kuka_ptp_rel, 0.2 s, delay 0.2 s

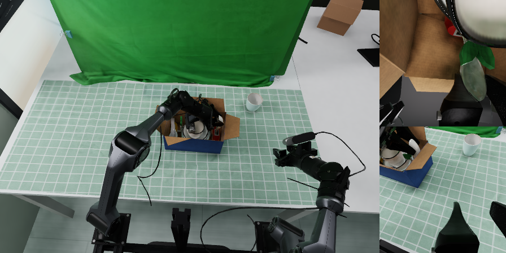R joints -28 55 -40 41 54 -66, 255 -299 201, 66 26 -71, 35 -94 -2, 47. L joints -29 126 -107 -47 53 -108, 414 -84 126, 11 -74 -66, 98 17 -4, 36. Camera -121 29 938, 52 1 -85, 6 -100 3

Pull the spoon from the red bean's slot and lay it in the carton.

R: GRIP(47.0)
L: PTP_REL {A1 -0.03, A2 -0.35, A3 -2.08, A4 1.89, A5 1.86, A6 -2.68}
L: GRIP(29.2)
